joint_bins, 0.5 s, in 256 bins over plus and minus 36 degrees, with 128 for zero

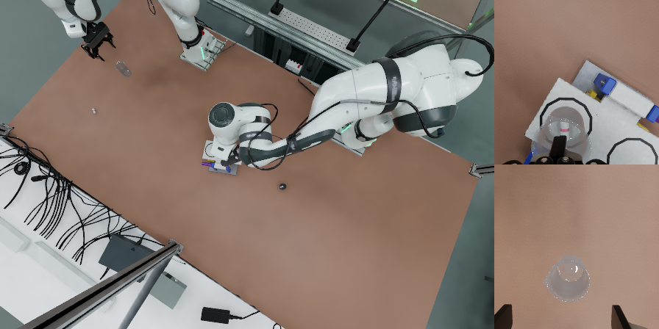R joints -8 -12 -34 -150 -10 140 -124, 319 -811 150, 0 0 -100, 100 -1 0, 89. L joints -24 27 -28 -97 13 121 -108, 438 33 185, 0 2 -100, 79 -62 -1, 2. Camera 594 201 971, -16 -10 -98, -51 86 -1

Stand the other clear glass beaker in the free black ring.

128 128 128 128 128 128 128 254 128 128 128 129 129 127 128 6
